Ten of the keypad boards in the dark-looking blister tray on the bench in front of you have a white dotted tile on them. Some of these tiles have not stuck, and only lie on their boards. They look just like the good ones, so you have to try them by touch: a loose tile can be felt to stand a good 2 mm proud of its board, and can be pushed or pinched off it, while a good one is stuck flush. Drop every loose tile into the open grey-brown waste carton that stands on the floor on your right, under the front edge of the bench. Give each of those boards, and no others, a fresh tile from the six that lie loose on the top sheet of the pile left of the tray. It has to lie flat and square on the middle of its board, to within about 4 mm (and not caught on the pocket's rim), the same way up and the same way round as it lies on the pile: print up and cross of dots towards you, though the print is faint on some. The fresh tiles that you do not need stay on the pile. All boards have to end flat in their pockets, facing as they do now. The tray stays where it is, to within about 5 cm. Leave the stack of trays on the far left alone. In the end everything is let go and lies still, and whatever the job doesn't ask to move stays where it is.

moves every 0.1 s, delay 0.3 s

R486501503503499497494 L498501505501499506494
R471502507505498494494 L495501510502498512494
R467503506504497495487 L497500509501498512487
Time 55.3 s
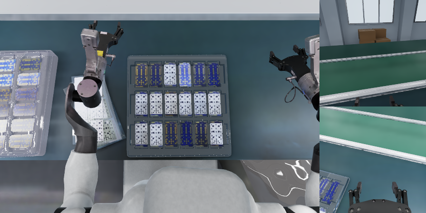C580 R598733332480555581597497526071e610721203 L458735357514524596599500486070e441732216

R468502506504497494487 L497501509501498512487
R466502507505498492487 L496502510500498514487
R467502505505497494487 L496501508500498511492
R467502505504497493487 L497500507500498511500
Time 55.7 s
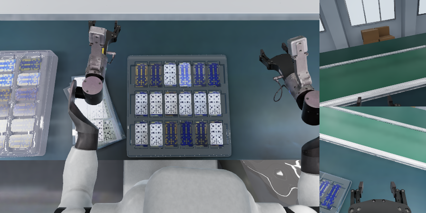C580 R589734334483552584595487527061e608722204 L456735360507524597598515489059e440731218

R466504506503497490487 L496503507498498514500
R466503505503496492490 L497502507498499512500
R467503504502496492494 L496501506498499512500
R465505504502495489500 L494503506496498514500
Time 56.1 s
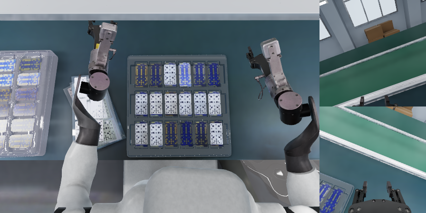C580 R575736337488548587591471529042e605724206 L454736364498526597593536493049e438730223

R470504504501495491500 L496502505497499511500
R471506503500494490500 L496501504496500512500
R468506503500493487500 L494504503493499516500
R467508502498490486500 L494503503492500517500
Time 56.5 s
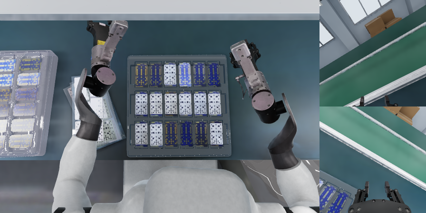C580 R562737338488548587584459534037e604725212 L452737366492529595586551492049e435728228

R470507502497489486500 L495503502490501516500
R475506502497489486500 L493503501489502515500
R477505501497489487500 L494503500489504515500
R481505500496489488500 L493504497488505514500
